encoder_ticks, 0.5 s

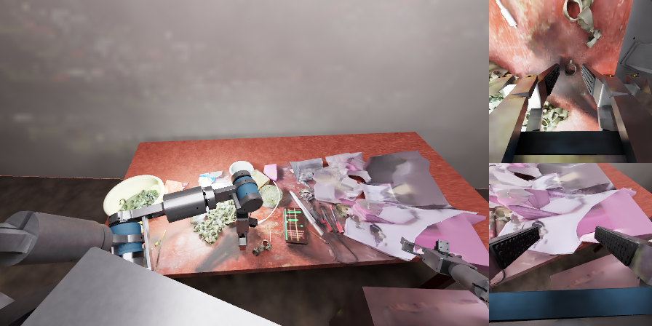R joints 111 -75 -87 -78 19 53 -9, 626 -402 104, 74 1 -68, 2 -100 1, 92. L joints -118 -91 145 -72 -21 90 15, 463 182 23, 1 0 -100, -92 -39 -1, 41. Torso joints 110. Base. Head 21 43. Camera 47 20 855, 68 25 -68, 35 -94 0
3311,1194,1060,1161,2265,2652,1945,92,704,1007,3697,1226,1806,3073,2218,41,110,0,0,2048,2283,2536

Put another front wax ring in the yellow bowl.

3311,1194,1060,1161,2265,2652,1945,92,705,1007,3697,1230,1807,3068,2218,15,110,0,0,2048,2282,2536
